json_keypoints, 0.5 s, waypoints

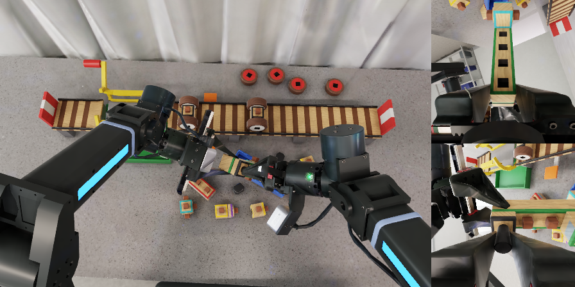R 298 -58 255, 23 79 -57, 4 -59 -80, 16. L 321 -22 231, -24 -90 -35, 87 -36 33, 31. Camera 150 3 845, 33 1 -94, -1 -100 -1
{"right": {"points": [269.9, -152.9, 322.9, 296.8, -47.4, 269.2, 298.3, -68.8, 240.1]}, "left": {"points": [350.0, 86.8, 272.8, 343.5, -31.0, 239.2, 298.7, -12.5, 222.3]}}

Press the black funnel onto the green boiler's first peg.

{"right": {"points": [270.4, -153.4, 322.3, 297.6, -52.7, 262.1, 298.5, -64.6, 246.0]}, "left": {"points": [350.3, 87.6, 272.7, 351.1, -33.0, 241.6, 292.6, -9.2, 219.7]}}
